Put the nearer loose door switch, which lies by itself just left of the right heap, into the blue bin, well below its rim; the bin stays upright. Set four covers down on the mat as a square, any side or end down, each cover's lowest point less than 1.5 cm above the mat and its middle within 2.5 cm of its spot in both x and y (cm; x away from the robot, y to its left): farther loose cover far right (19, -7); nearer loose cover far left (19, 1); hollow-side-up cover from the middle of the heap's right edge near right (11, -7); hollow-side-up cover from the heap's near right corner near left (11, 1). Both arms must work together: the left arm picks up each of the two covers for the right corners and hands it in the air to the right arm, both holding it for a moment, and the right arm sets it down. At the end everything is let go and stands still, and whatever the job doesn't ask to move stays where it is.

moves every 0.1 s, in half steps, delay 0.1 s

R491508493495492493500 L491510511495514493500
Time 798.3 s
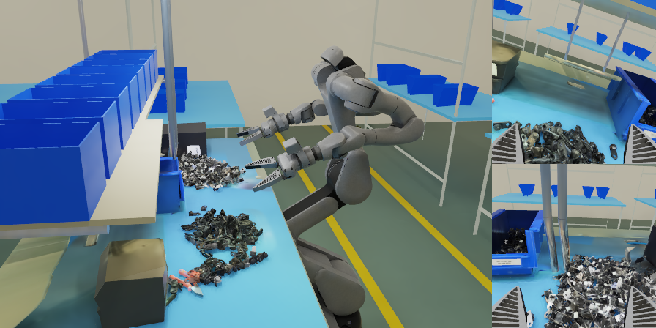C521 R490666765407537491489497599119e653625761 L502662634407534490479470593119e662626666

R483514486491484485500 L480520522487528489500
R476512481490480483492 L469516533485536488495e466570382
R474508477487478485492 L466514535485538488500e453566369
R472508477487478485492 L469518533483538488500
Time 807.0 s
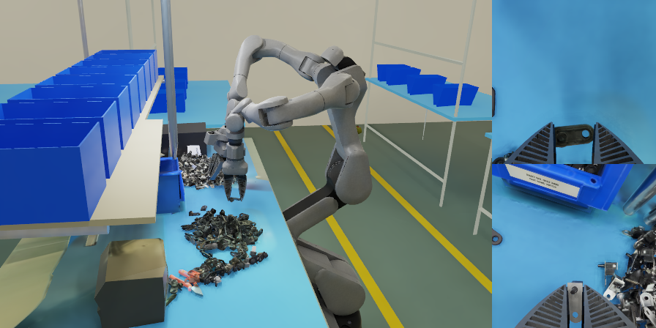C521 R458700729464593494455488589016e510570799 L487704682499600505600501496044e522586613

R485486492494502503490 L475508546508496501490
R483484488492502503490 L470512561510494499490
R479482488492500503490 L474516560510494499490
R475478485489500505490 L479534552508496499490
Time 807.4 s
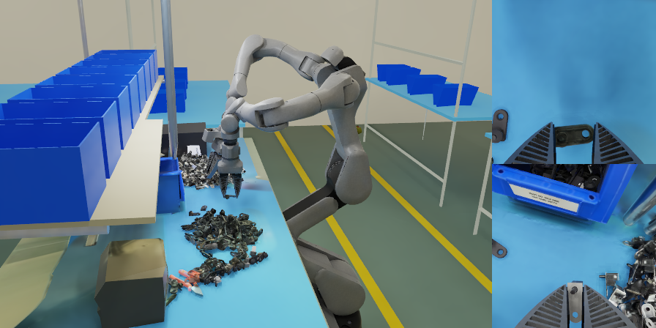C521 R455698727462592490456492589016e512570801 L482706691499599511600501500044e519589619

R470474483487502507490 L481550548
R468472481485502507490 L489544533
R470472479485502507490 L494528516
R468472479485502507490 L498518504
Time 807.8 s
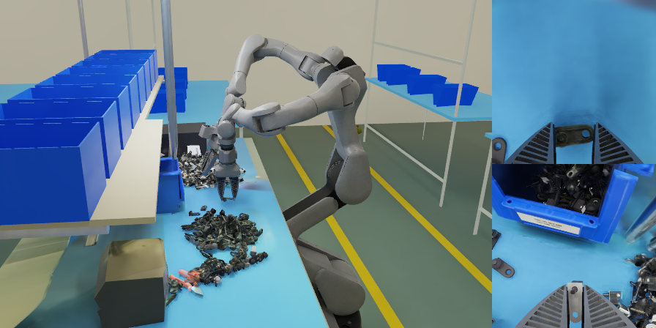C521 R449693724458589482456497590016e514570804 L480713698500599514600500502044e517594624

R466472476485502507490 L496512502e497492506
R464472476487502507490 L496506502500500502515e497488506
R462472474487502505490 L488496503502500502515
R462478474489500505490 L492498503502500502511
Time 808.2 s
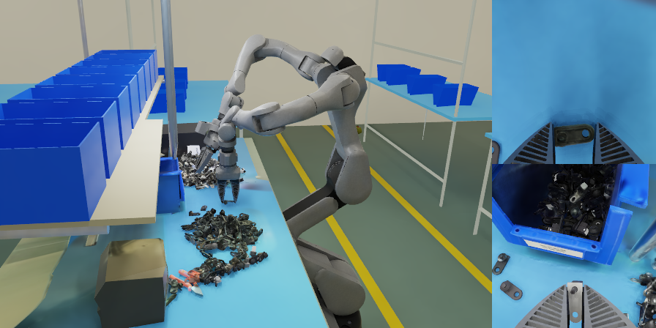C521 R443688719454585474457504590016e515571806 L480715698500599513600500502051e516594625

R464484474492502503490 L496500502
R465488472494502503490 L496486500
R467490471494500501490e487520489 L498472502e498472500
R473496473e487522487 L496454481498494502500e503460486
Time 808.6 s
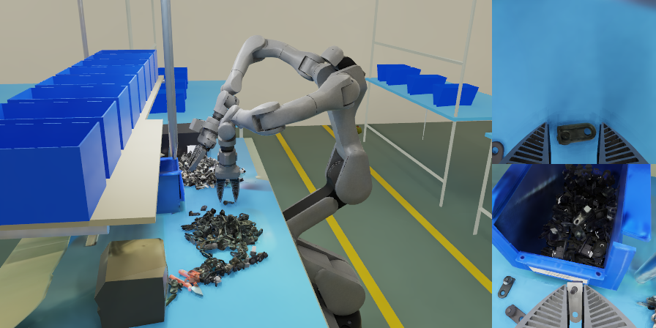C521 R435684714451582470457507590016e514572804 L480713699500599514600500502056e517592624

R478506480 L486442458496488504500
R484506482 L487446452498486504500
R480504476 L486472444495478506500
R475504471 L488494435491466507500
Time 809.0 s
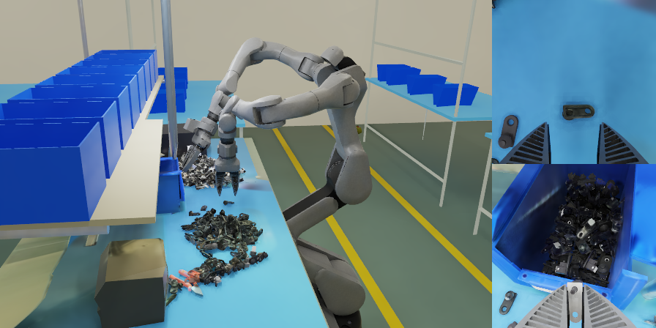C521 R430683710451582469457508590016e511574801 L478703693497599513600502510056e518586620

R471508471 L497510429489462505500
R469510473 L493514429489462505500
R484510482 L479500454493476507500
R487512487e491520487 L476498457493480507500e502476498
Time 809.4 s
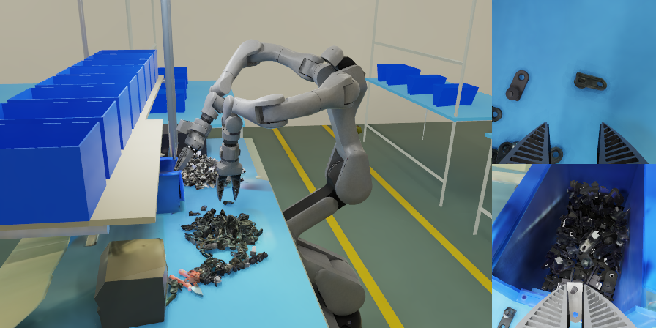C521 R423684705451581469457508590016e507576794 L478705681492600506594505533056e520585617

R485514486e491522487 L488504457493478505500e502484498
R481516490 L476500457493476507500
R491512493 L484500476495486506500
R493508493 L494504477496488502500
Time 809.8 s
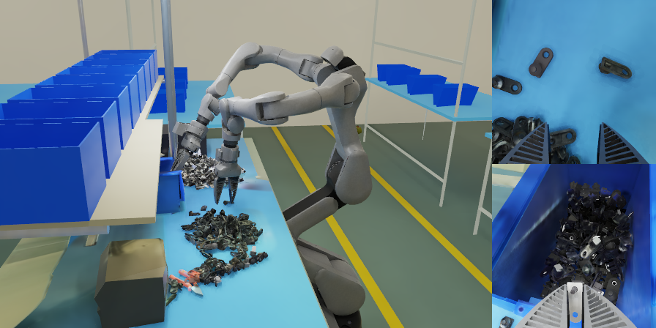C521 R419685703451582469457508590016e506579791 L476705674488599500589510545056e520582616

R493508493 L498506478498488502500e500476502
R493508493 L494506475498488502500e500468504
R494508495 L479492486499490506500
R496508496 L483494488497490506500
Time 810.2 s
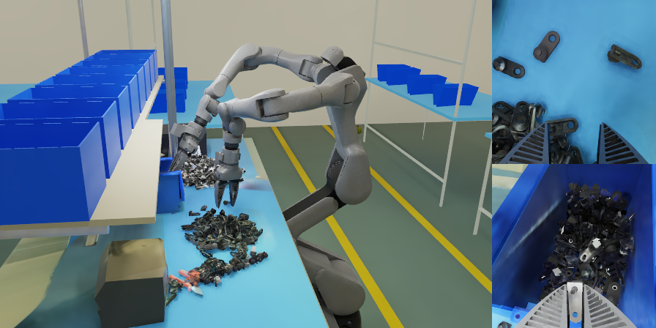C521 R417687702451582469457508590016e505580790 L477707670488599497585511551056e520579617

R496506496 L491500485498492504500e499474508
R496506496 L491502485500492502500e497466512
R496506496 L482490494500492504500
R498506496 L486492499500494504500
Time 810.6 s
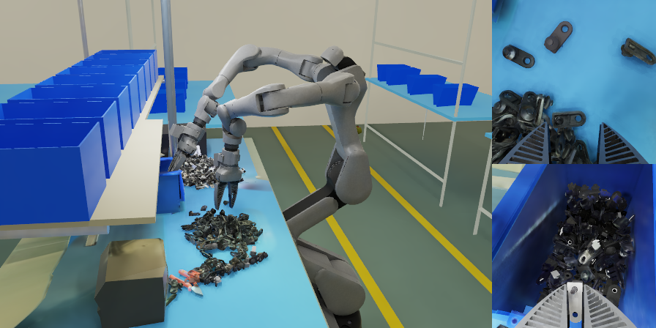C521 R416687702451582469457508590016e504581789 L476707667488599495582513556056e520576618

R500504496 L490498499
R502502496 L496500500e499486506
R502502496 Le499486506
R504502496 L491494505
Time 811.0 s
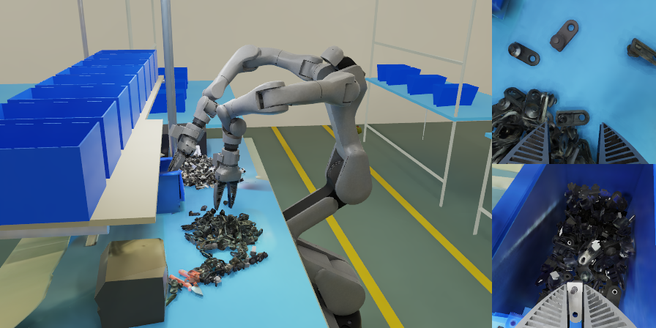C521 R415688702451582469457508590016e504581788 L475707666487599494581514558056e520574619

R504502496 L497498508
hold
hold
hold
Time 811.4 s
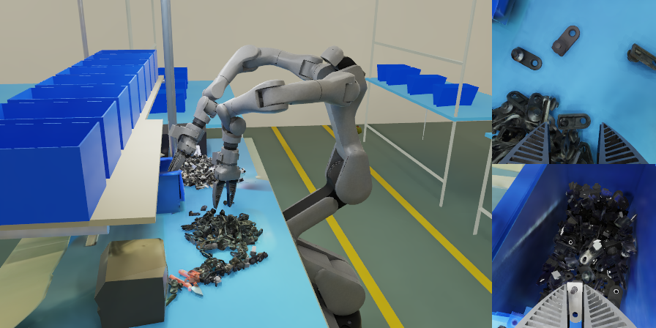C521 R416688701452582469457508590016e504581788 L475706667486599495581514557056e520573619

hold
hold
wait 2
R485524490 L498510500500502500494
R470548483 L496522498500502500494
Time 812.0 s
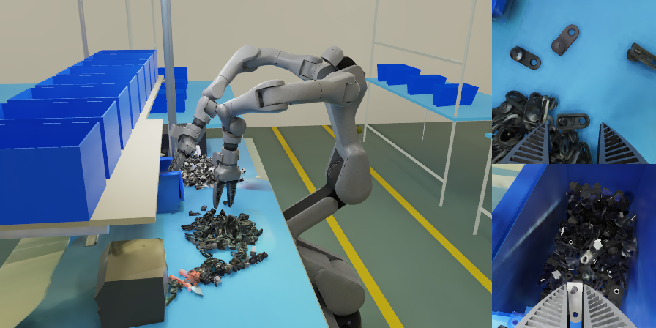C521 R415689701452582469457509590016e504582787 L475707667486599495581514557055e519573619

R480544484 L498520498
R489530489 L498522498e494492516
R489522489 L496526498e492492519
R489520491 L484518500
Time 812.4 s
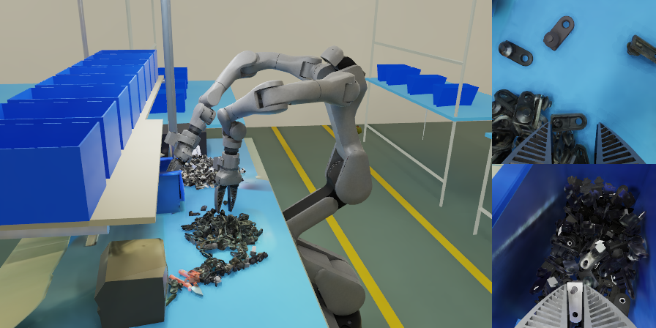C521 R411696699452582469457508590016e502587782 L476712666487599495581513557050e519574621

R491520491e499526490 L486518499
R493516493e501522494 L492518497
R496518500 L496516498
R496512500 L498514496e497496512
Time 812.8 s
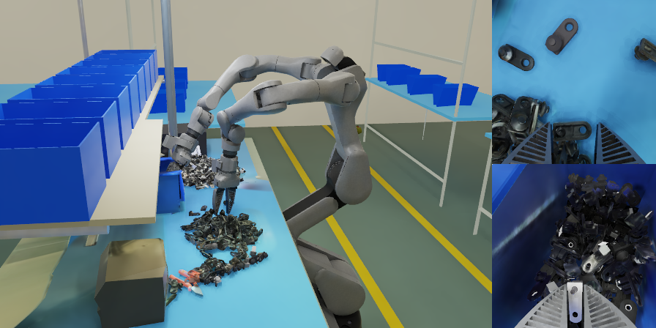C521 R409699697452582469457509590016e502591780 L474714667486599495581514557050e518574623

R496506498 L498512496e497492512
R496504498 L492500501
R496504498 L494502501
R498504498498500502517 L496502500500500500485
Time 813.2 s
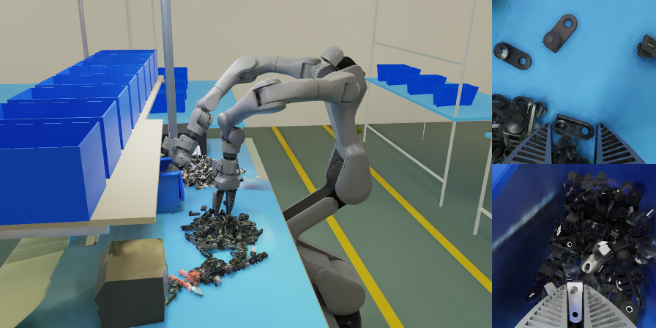C521 R408700697452582469457508590016e502592779 L474716667486599495581514557050e517574624

R500502500498500502517 L496502498500500500485
R500500500500500500514 L498502498500500500490
L496500496500500500490
L496500496500500500490
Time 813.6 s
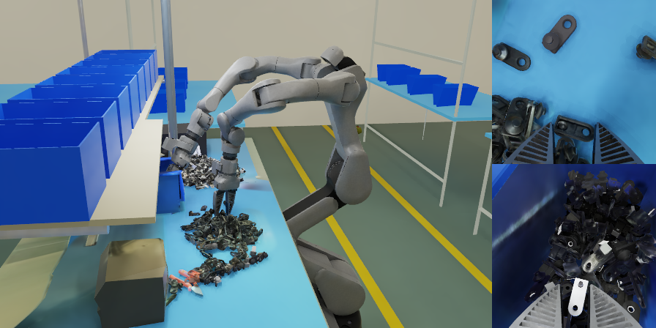C521 R409701697452582469457509590030e502593779 L474716667487599495581514556045e517574624

L496500496
L496500496
R504482500 L496488498
R508466501 L496474502
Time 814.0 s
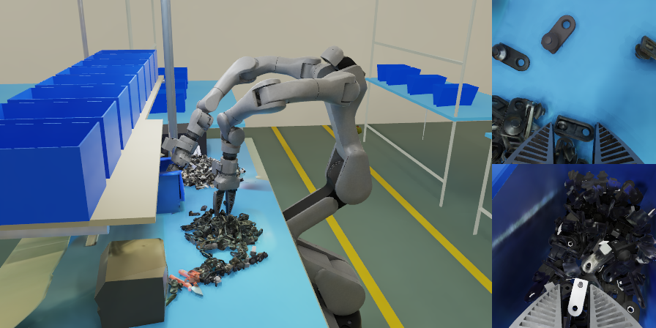C521 R409700696452582469457509590030e502592779 L474716667487599495581514556045e517573624

R527434509 L497448514
R543408512 L498430524
R525432509 L496452518
R504470504e506494519 L499482506
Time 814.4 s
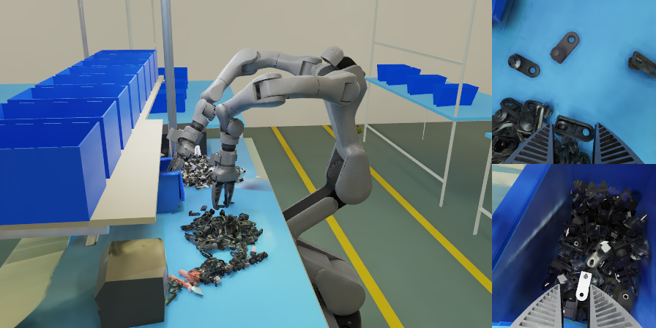C521 R415689698452582469456508590030e503585785 L472707669486599495581514557045e518569625

R500494502e503510508 L506498501
R504504504 L506498501
R504506504 L506498503
R502502502 L506498503
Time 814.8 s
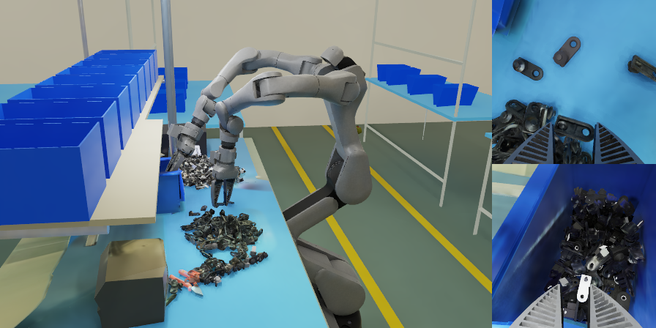C521 R415686698452582469457509590030e504584787 L472706670486599495581514557045e518568625

L504498502
hold
hold
hold
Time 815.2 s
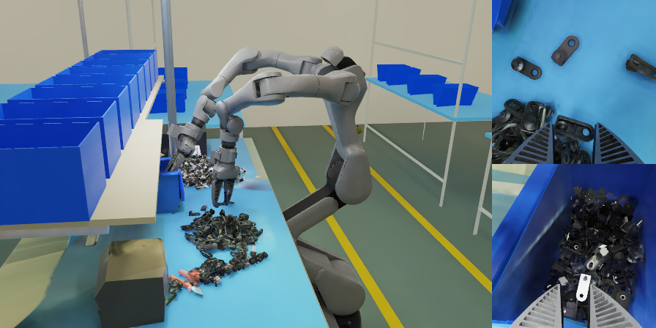C521 R415686698452582469457509590030e504584787 L473706670487599495581514557045e518568624

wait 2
R527498513 L501492514516498506490
R552494527 L499482530531498511490
R559486536 L493476533539496514490
R559484536 L493474533539494514490
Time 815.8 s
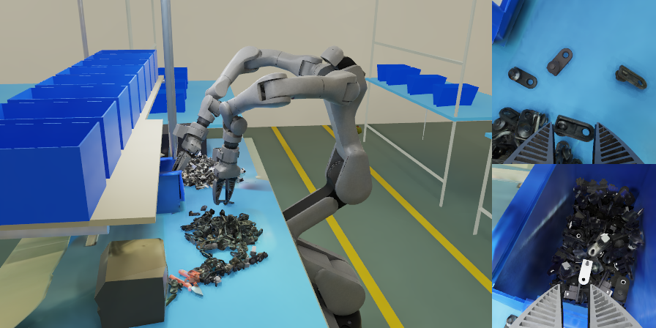C521 R423687701453582469456508589030e506583793 L473703674482598508581510558045e523568616

R559484534494500497500e535502568 L493476531539494514490
R561484532491500493500e541508568 L497478534541494512490
R563486532487498487500 L499480532541494512490
R563486530485496484500 L501482530539494512490
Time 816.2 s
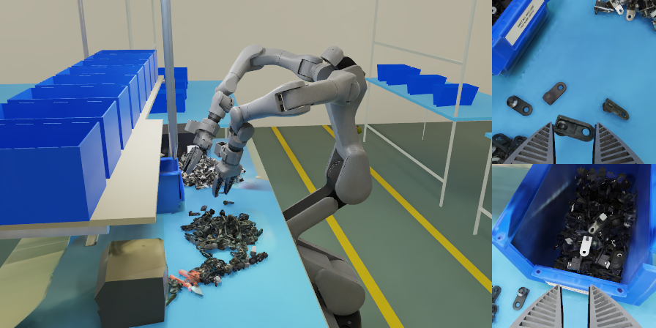C521 R435684707456583465456514589030e513583805 L471698681472590533579502561045e535572599

R554484526483494484500 L501484532539496512490
R548486521484494482500 L501484532539496510490e563552452
R542488520484496482500 L501486530539494510490e558554462
R540490520484496482500e531516531 L505492529539494510490
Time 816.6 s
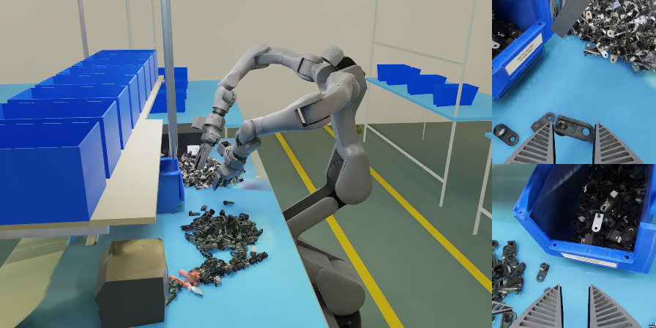C521 R447682710467583454454529584030e520583814 L470693688464575555578492562045e547580589

R538490518484496482500e527518527 L505490531539496512490
R539492516484494482500 L501488528539496512490
R539492516484494482500 L501492526539496510490
R537490516484496482500 L501494526537496512490
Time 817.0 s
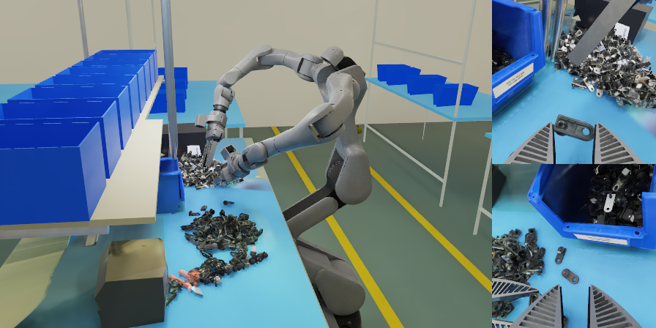C521 R456680713480580443455544578030e525585819 L470689695457554572578482560045e553589586

R537490516484496480500 L503494526537496512490
R539492516484494480500 L507494531539496512490
R540494518484494482500 L507496531539498512490
R541494516484496482500 L509496533537498510490
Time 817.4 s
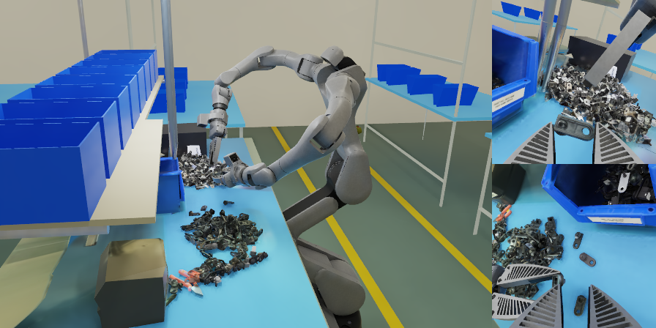C521 R464677715492574434458558570030e528587821 L470685701451529582578474556045e551601588

R522512498491498487500 L507496535537498512490
R506532481 L509496535537498512490
R502526478e491520491 L510504523523498506490
R500520478e493520493 L509508513508500501490
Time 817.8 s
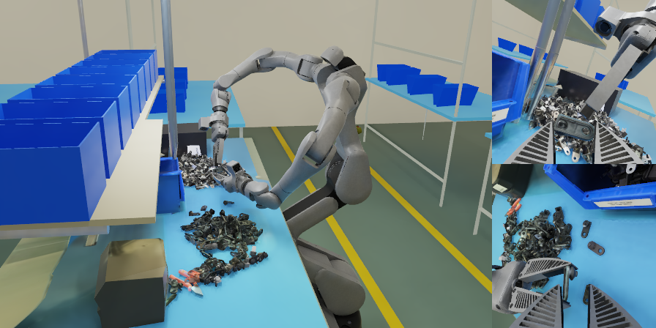C521 R468679714499571430460564566030e527589821 L469683707448505585580467550045e547616596

R502524480 L501504506
R500522480
R496516481
R496512483 L498504498
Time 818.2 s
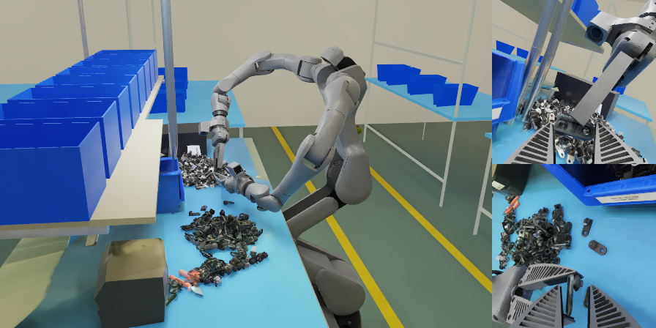C521 R468683710499571430460564566030e526592819 L470683708448502586580466549045e546619597

R495510485 L498504498
R495508487
R495504489
R495504489
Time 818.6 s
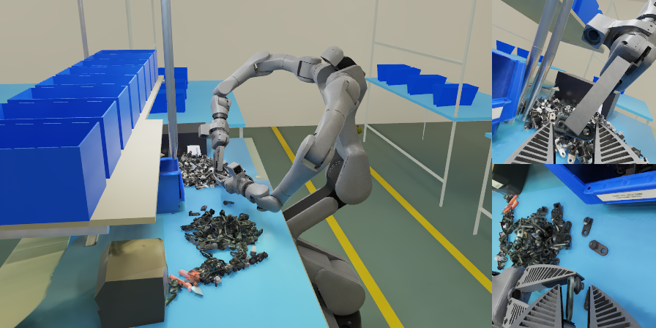C521 R468686708499572430460564566030e525593818 L470684708448503586580466549045e546619598

R495506489
R495506487
R495502491498502500479
R494498495498502500479
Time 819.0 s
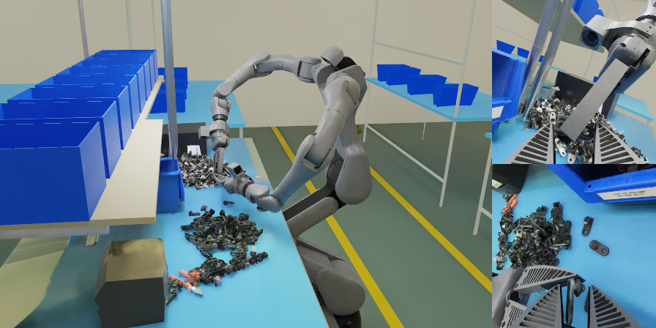C521 R468687707499572430460564566025e524593817 L470684708448503586580466550045e546619598

R494496495498502500490
R494496495498502500491
R494496495498502500491
R496496498498502500491
R496498498
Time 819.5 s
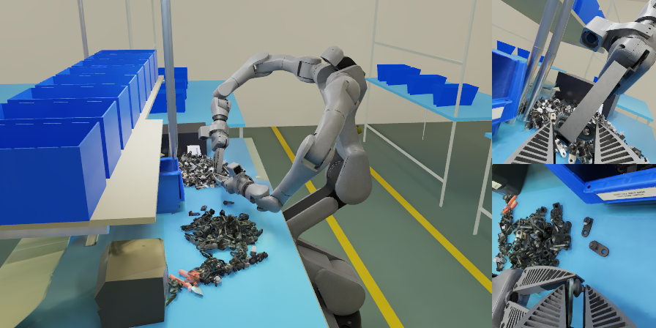C521 R468687707499571430461564566019e524593817 L470684708448503585580466550045e546619598

R498498498
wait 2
L502500500500500500516
L502500500500500500516
R500498498500500500493 L504500502500500500512
R502502500502498500493
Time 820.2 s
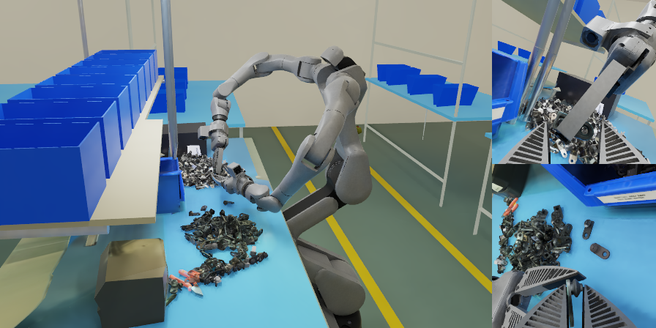C521 R467687706498571429461565566017e524593817 L469684708448503585580466550058e546619598

R502502502502498500493
hold
hold
L512500481
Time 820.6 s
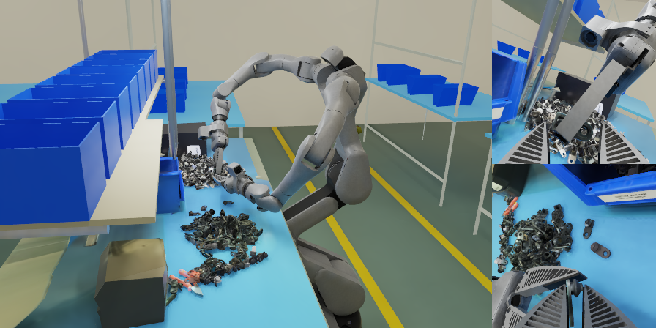C521 R468687706499571429461565566017e524593817 L470684708448503585580466550059e546619597

L522500462
R502508504504500502490 L521500456486508501500
R505514507508500505490 L512500459472516499500
R505516507509500507490 L496496459466518501500
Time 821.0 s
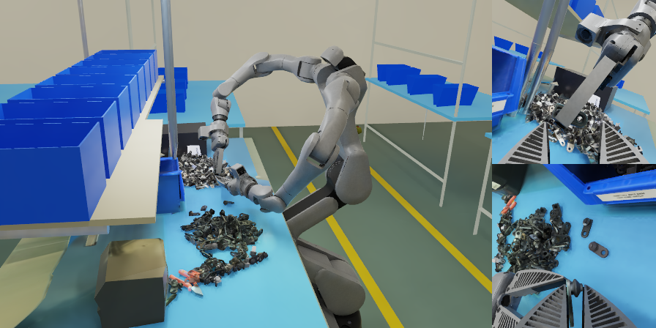C521 R468688707498572431460563567016e524593817 L474685703451508587582468548059e549615593

R505518507509500507490 L492496461466516501500
R505516507507500507490 L489500467464516500500
R505516507508500505490 L485504470464518500500
R503518508510502505490 L478508476466518503500
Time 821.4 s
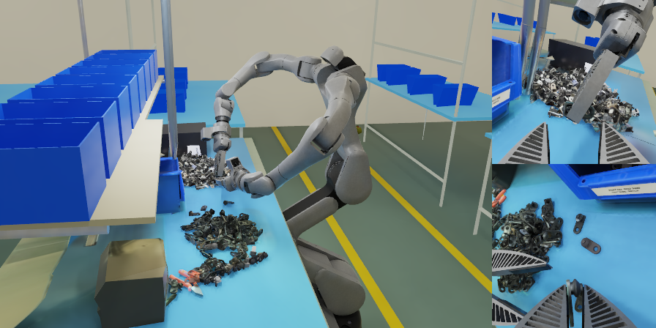C521 R469691708495576436458557570016e525593818 L475686696463530588587479544059e551600588

R505518507510502505490 L476512479466518503500
R508516503508500505490 L473514485466520501495
R508514505508500505490 L471514489466520501495
R505516507507500507490 L467516487464518500495e464470520
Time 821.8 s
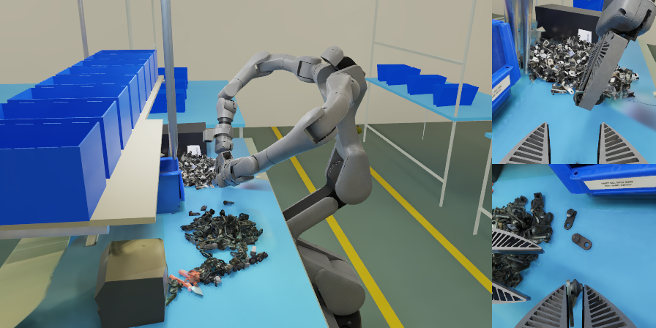C521 R470694710492580441456550574016e525593818 L472690693474550583593489536055e547591589

R505516507509500507490 L469516487464518500500e461474524
R505516507510502505490 L475524485466518499500
R508516505508502505490 L475522485466518499500
R510516503508500505490 L469516487466518501495
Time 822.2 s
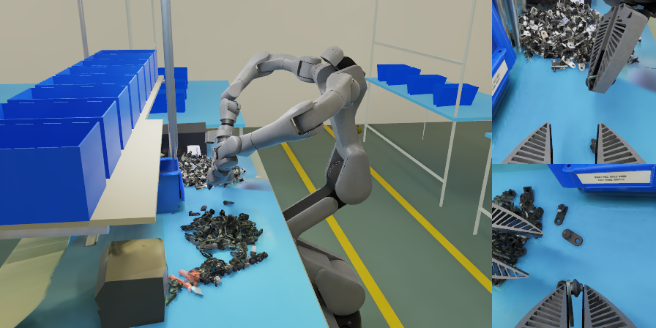C521 R471698712489584446454543577016e525593818 L467695690485569571597496525052e539586594

R508518505508500505490 L469516489464518500495
R508518505510500505490 L471518489464518500495
R510520505510500505490 L473518489464520500500
R512520503508500505490e502516500 L473518487466520501500
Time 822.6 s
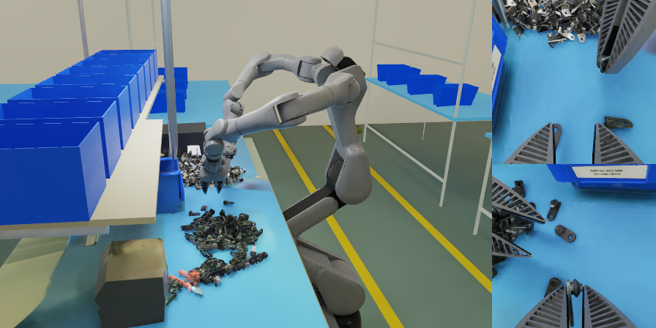C521 R471701713485586452453537580016e525593818 L462700688493584553599500513044e529580604

R512520505508500505490e502516500 L471516489466518501500e452486574
R510514503 L481508494480510500500
R506510501504500502490 L484506498482510500496
R504512502506500503490 L485514488478510500500
